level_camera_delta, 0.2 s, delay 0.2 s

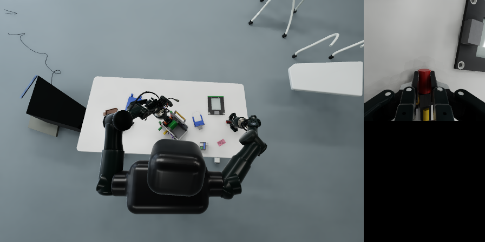R 353 1261 410, -30 90 32, -15 -38 91, 17. L -82 1168 391, 27 96 -1, 71 -20 -68, 21. Camera 1283, 1 95 31, 100 -1 0

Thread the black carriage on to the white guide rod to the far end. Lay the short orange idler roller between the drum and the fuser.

R500500500500500500483 L499504499500500500479
